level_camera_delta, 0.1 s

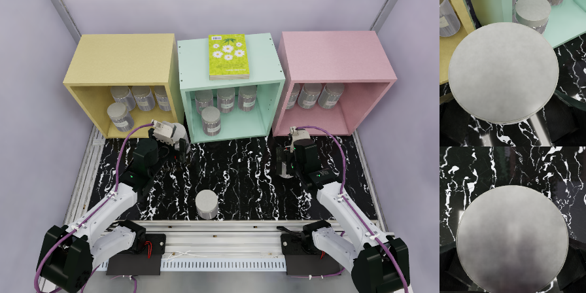R 252 860 414, -5 69 72, 100 -1 7, 81. L -163 795 469, 37 29 88, 92 0 -39, 81. Camera 974, -1 87 49, 100 1 0

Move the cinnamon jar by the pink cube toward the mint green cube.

R464479525507482502469 L473503513503497499469
